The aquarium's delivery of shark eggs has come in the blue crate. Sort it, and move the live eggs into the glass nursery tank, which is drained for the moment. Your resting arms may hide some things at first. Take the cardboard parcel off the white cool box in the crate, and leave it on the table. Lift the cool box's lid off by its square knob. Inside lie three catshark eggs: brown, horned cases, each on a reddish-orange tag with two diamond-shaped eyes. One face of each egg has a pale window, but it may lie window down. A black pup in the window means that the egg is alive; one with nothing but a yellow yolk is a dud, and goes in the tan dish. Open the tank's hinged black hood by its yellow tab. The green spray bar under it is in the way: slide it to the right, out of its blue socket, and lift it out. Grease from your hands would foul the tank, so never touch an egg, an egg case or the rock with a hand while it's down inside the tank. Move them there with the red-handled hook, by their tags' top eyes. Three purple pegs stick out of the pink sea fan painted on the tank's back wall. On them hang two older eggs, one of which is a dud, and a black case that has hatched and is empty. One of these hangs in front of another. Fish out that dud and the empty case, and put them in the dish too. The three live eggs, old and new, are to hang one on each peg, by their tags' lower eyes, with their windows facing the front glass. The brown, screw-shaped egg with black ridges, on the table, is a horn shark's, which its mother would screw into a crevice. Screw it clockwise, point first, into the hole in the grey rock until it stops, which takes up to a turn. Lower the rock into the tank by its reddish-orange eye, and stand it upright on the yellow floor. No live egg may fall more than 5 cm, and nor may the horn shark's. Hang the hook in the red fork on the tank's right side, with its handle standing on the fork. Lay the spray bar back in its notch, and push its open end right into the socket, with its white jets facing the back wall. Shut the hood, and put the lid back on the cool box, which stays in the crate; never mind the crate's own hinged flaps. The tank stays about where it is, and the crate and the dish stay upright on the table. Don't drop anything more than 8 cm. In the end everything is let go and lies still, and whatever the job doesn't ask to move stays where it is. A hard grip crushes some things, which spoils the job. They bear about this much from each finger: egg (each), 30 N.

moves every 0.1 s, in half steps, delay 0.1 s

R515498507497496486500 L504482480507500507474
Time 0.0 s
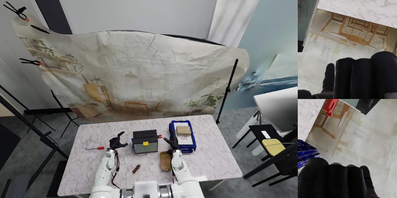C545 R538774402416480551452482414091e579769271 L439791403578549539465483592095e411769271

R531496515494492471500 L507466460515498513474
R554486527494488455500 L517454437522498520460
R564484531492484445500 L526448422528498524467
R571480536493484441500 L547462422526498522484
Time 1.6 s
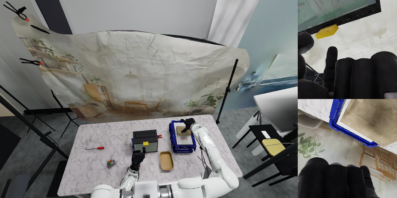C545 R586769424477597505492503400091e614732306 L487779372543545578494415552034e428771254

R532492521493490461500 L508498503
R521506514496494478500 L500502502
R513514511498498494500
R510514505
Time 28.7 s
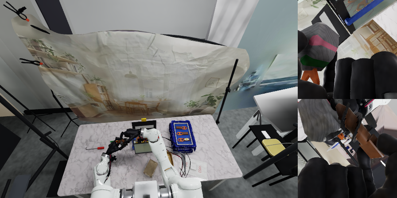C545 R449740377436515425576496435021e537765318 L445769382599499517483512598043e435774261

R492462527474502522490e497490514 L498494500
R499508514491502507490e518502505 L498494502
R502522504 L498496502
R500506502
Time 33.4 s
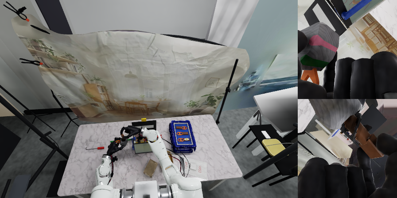C545 R447743387424502435565498424021e540765319 L444768383595501532468511594043e442774257

R501500490500536498490 L507496491500464502490
R501500490500536498490 L507496491500464500490
R499498490502534498490 L509496493500464500490
R499498492502534498490 L509496493500464500490
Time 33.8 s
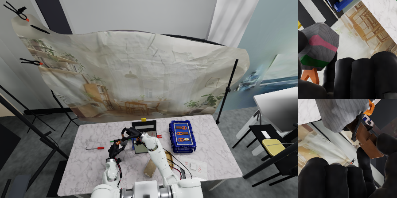C545 R448744387410505458542497409021e540771305 L444768382583504556444511582043e456770250

R497498492500536498490 L509496493500464500490e529478468
R497500492500536498490 L508496495498464502490e512482471
R497500490502536498490e498506452 L514498495498466504490
R497500492502536498490e497504458 L514496495500466502490
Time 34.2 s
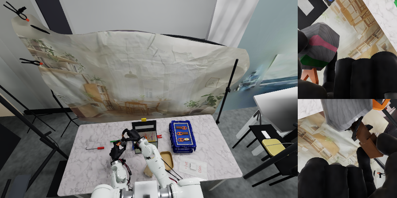C545 R448745386402508484516497401021e537773293 L444768381564506577423510563043e464766245

R497502492500534498490 L514500495500466500490e522490498
R497502492500536498490 L512500497500466500490e508498503
R497500494500520500520 L514500499500482502490
R497496494500504502520e504500500 L510498501
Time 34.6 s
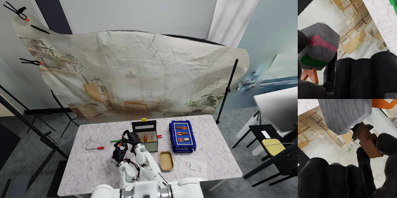C545 R448746386401510509491499400021e535773286 L446768380543507590410509543043e470764245

R498498498500500500515e507502509 L504498500
hold
R500494500
R500496500
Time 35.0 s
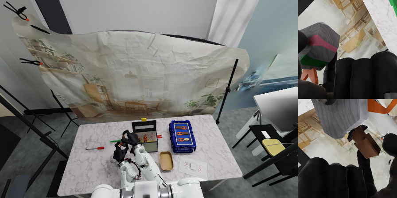C545 R448746385401510510490498401032e535773285 L447768380543507590410509542042e470764245

hold
R498498500500484502500 L498500502500516498490
R498498500498470504500 L496500502500530498490
R507500511500468502500 L488498499502534500490e407524486
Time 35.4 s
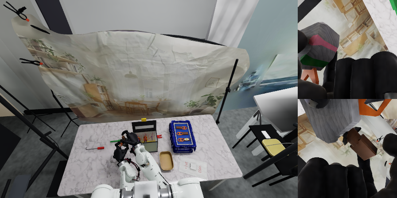C545 R446745384400508501499498400032e536774288 L447768380550506587414511549042e467764244

R505502510500468502500 L488498501502534500490e404522490
R505502510500468502500 L492498503502536502490
R505502510500466502500e525494558 L490498503502534500490
R505504510500466502500e523490560 L488498503502534500490
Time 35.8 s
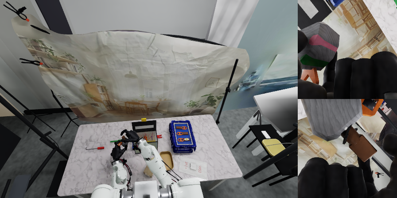C545 R446745384403505475525497403032e541773297 L447768381570504571429512570042e451768243

R505504510500468500500 L488500503502534502490
R503502510500468502500 L488502505502534502490
R503502510500468502500 L488502505502534500490
R503504510498468502500 L488502505502534500490
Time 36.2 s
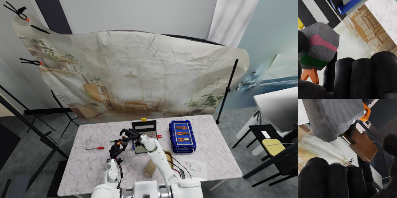C545 R446744384413503451549498413032e544770309 L446768381586501551450512585042e438770246

R501502508498466502500 L489502507502534500490
R503504510500482500465 L490502505500520502490
R503504512500498498465 L490500505
R502502504500500500494
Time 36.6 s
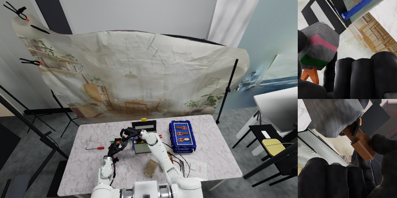C545 R446745384423502436564499423011e543766318 L445768382594501534466512593042e429771251

R502502504500500500494
R502504502500502500494
R502504502500516498494 L500498498500484500490
R502506502500530496494 L500498496500470502490
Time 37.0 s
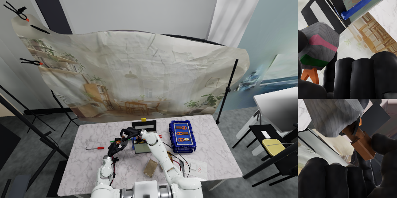C545 R446745385422502438562499422011e543767317 L444768382593502536464512592042e430771251

R500506494500534498494 L509496493500466500490
R500504494500534498494 L509496493500466500490
R499504492500534498494 L509496493500466500490
R497502492500534498494 L511494493500466500490
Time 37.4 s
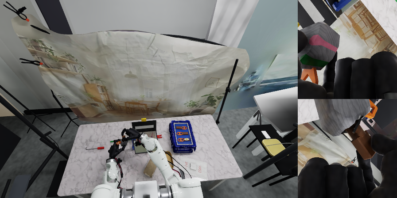C545 R447746386409505460540498408011e543771306 L444769381581505558442511581042e441770245

R497504492500534498494 L510494495500466500490
R497504492500534498494 L512494495500466500490
R497504492500532498494 L512494495500466500490
R497502492500532498494 L512492497500466500490
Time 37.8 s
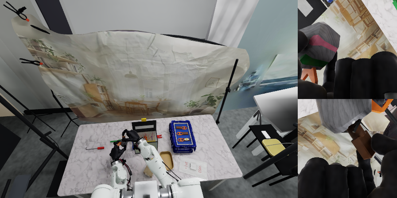C545 R447746386401508485515498401011e540774295 L445769380563507577423510563042e454768243

R497502494498534498494 L512494499502466500490
R495504494498534498494 L512494499502466500490e531498513
R495506494498534498494e484498477 L512496499500466500490e519502518
R495504494498518500494e504500502 L512494501500482502490e511502513
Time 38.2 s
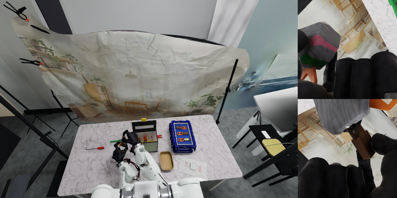C545 R447746386401510511489499401011e536774288 L445768380541508591409509540042e463766244

R493504491e517502515 L510496503e507500507
R494504496e520502522 L506496502e502500502
R492502495e520502522 L504496502e502500502
R493502493e518502522 L504494502e502500502
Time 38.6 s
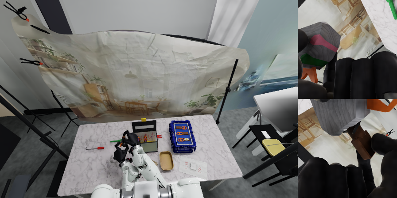C545 R447746386402509517483498402011e538774290 L446768380536509593407509536041e465766246

R493502493e518500522 L504496502e502500500
R494504496e522500526 L504496502e502500500
R496504496e524500528 L504496500e500500500
R496504496e524498528 Le500500500
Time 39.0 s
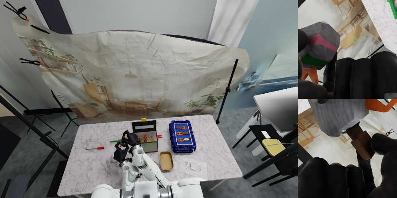C545 R447746386402509517483499401011e541774293 L446768380536509593407509535041e465766246

R496506498500514496494 L502498500500486500490
R496506498500514496494 L502498500500486500490
R496508498 L502500500500494500490e502502506
R500510498 Le490504501
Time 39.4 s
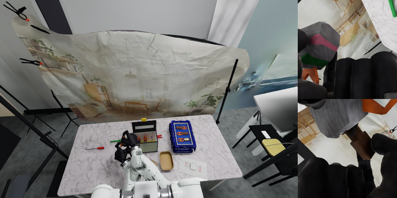C545 R446745386403510522477500403011e541774295 L447768380531508595405509530041e468766247

R500508498
R500508498
R500508498
R500506498
R500506498
R500508498498500500526
R500508498498500500526
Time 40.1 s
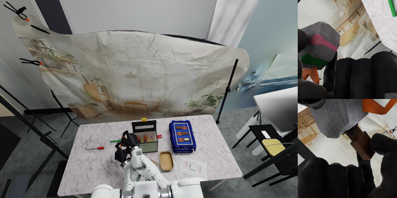C545 R446745386403510523477500403012e541774295 L447768380531509595405508530041e467766247

R500506500498500500516
R502502502 L496502500
L496502500
L496502500
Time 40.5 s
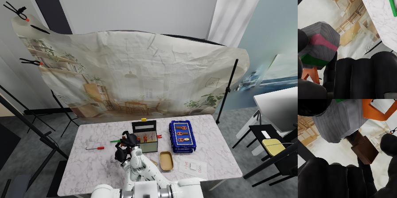C545 R446746385403510522478499403028e541774295 L447767380531508595405508530041e467766247

hold
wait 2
R514458501 L498514498
R528418502 L498528496
R522422502 L492542501495510508490e444516495
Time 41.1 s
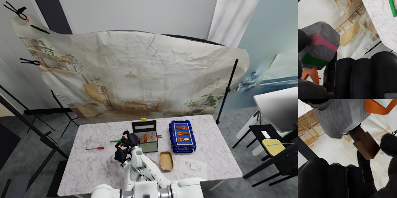C545 R448744386403512522478497403028e542774296 L447768380531508595405508530041e465767247

R508464503 L485550507491522515490e412522495
R504496502e485502483 L472552518485538531490
R502496502e484502479 L462556525483546537490
L452556526483548539490
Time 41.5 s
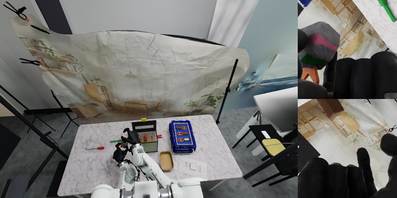C545 R449737386403511522478500403028e542773298 L444779382547520586413499548041e449770247

R504496502 L452556528483548539490
R502496502 L450556528483548541490
L449556530483548541490
Re485500483 L449556530483548539490
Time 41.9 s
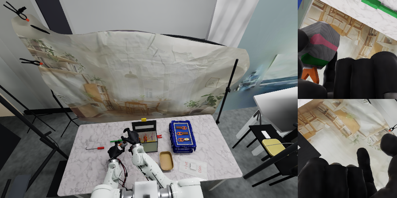C545 R450737386403511522477499403028e541773297 L436790388566545561438487577041e423769252

Re486500481 L447556530483548539490
L447556532483548539490
L449556532483546539490
L451558532481546539490
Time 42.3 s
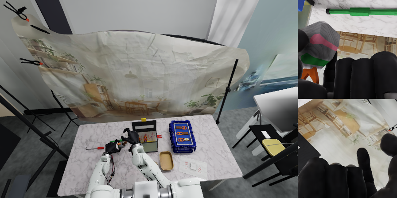C545 R450737386403511522477499403028e539773295 L428801393567568529473486595041e403763266

L451558532481548539490
L453554532483548539490
L457552531483546537490
L472562524490524519490
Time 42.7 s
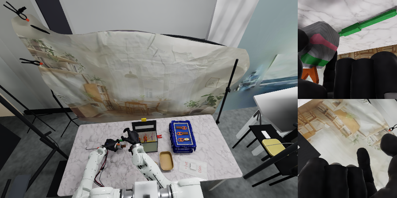C545 R450736386403511522477499403028e539773295 L420814398550587497512497599041e396758286

Re491500489 L482572519498504504490
Re491500489 L498568500
L500546496
L496522502498500500524
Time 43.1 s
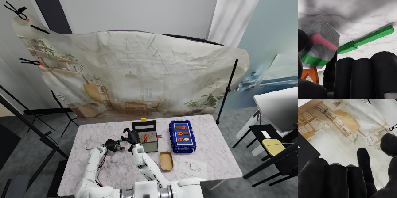C545 R450736386403511522477499403028e538773294 L417825401545589492518500598041e399757297

L490514499498500500524
L492506499500500500514
L498508496
L500506496
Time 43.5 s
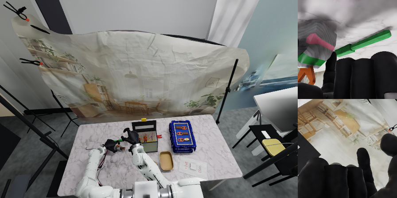C545 R450737386403511522477499403028e538773294 L416827402545589492518499598056e400756300

L500506496
L500506496
L500506496
L500504496
L502504498
L500502498
hold
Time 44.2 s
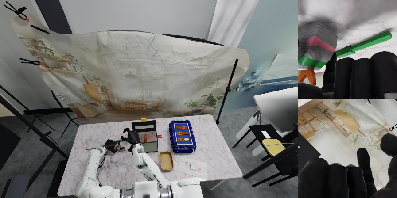C545 R450736386403511522477499403028e538773294 L416827401545589492518500598056e400756299

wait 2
L492476501
L484450503
L469420508
L463406509
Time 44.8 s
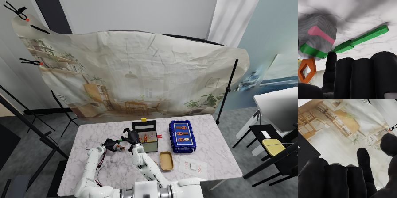C545 R450736386403511522477499403028e538773294 L414821401545589491518501598056e398755297

L451436508502492522484
L443470507502484544484
L446494502500482554490
L446500504499480556500
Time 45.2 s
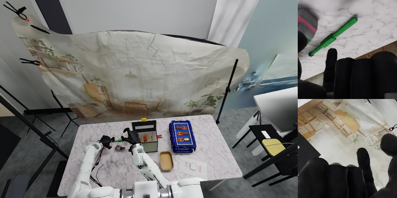C545 R450736386403511522477499403028e538773294 L404812403526596494510504599042e392752292

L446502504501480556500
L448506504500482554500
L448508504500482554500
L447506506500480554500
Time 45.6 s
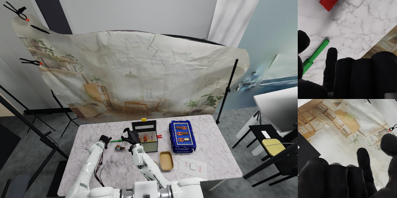C545 R450736386403511522477499403028e538773294 L390813404485599494493505600040e391751289

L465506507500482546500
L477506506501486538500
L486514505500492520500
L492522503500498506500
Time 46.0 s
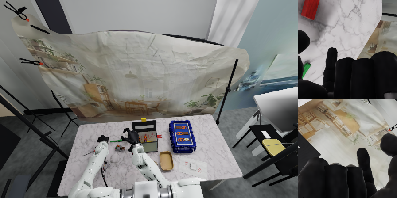C545 R450736386403511522477499403028e538773294 L382814405456589491480500598039e393753292

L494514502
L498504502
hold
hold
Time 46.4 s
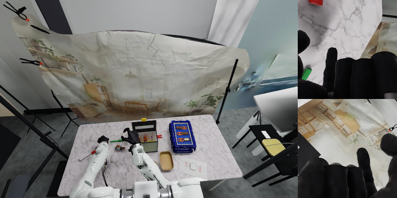C545 R450736386403511522477499403028e538773294 L381817405454588490480500598039e394754293

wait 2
L484496495502486500500
L469494485500470500500
L452492478500456500500
L442488475502446498500
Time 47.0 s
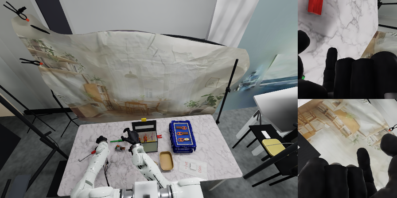C545 R450736386403511522477499403028e538773294 L377816402456588484465500594039e396755294

L447490480502452498500
L459492485500460498500
L477504490500476500500
L488514499502490500500
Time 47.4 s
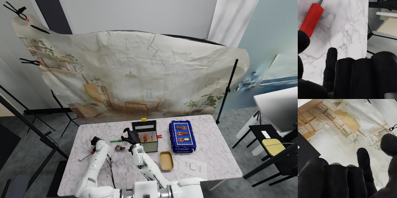C545 R450736386403511522477499403028e538773294 L367815398463588471438500579039e399756298

L496514498
L498504498
hold
hold
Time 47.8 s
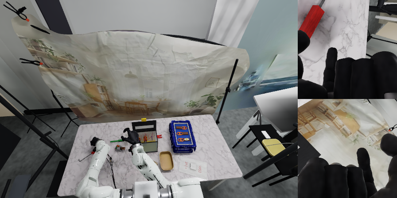C545 R450736386403511522477499403028e538773294 L366816398464589471436499577039e400757299

L498518498
L498534498
L498554494
L498562494
L497552492
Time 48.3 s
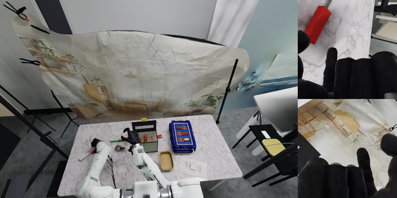C545 R450736386403511522477499403028e538773294 L366824398464589471436499577039e403758300

L495540494
L496528500498500500480
L502526502498500500480
L504514504500500500477
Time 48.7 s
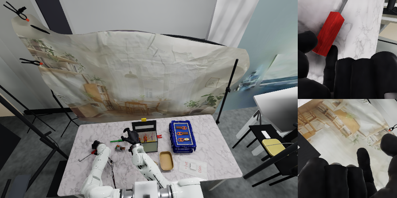C545 R450736386403511522477499403028e538773294 L365831397464588471436500577022e405759302

L502504500500500500484
L500502500500500500489
L500502500500500500489
L500502498498500500489
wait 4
L500474500
L500446500
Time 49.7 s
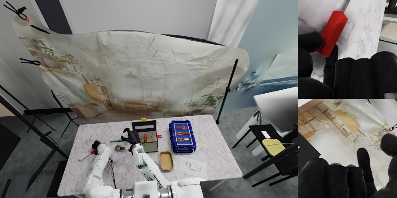C545 R450736386403511522477499403028e538773294 L366832397464588470436500577016e406759303

L504410504
L510394505504500498490
L534396507509510485490
L554402506514516473490
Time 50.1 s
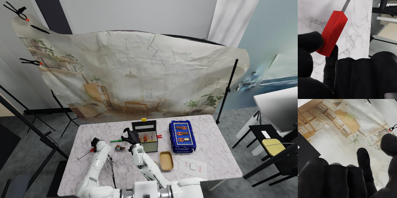C545 R450736386403511522477499403028e538773294 L369816397467589470437502578016e400757298

L564406501515518469490
L570410502515518469490
L570412502515518469490
L570412502515518469490
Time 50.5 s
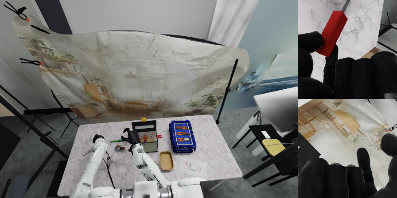C545 R450736386403511522477499403028e538773294 L384799397486597481449509585016e394754290

L570410502514518471490
L570410502514518471490
L570412502515518469490
L570412502515516469490
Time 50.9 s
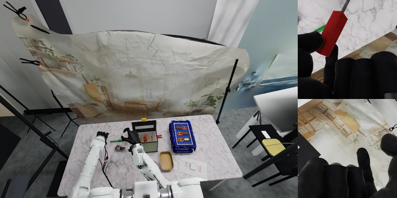C545 R450736386403511522477499403028e538773294 L400783397508599490464512592016e392754287

L570414504515516469490
L574414504515518467490
L574412504515516467490
L574412504515516469490
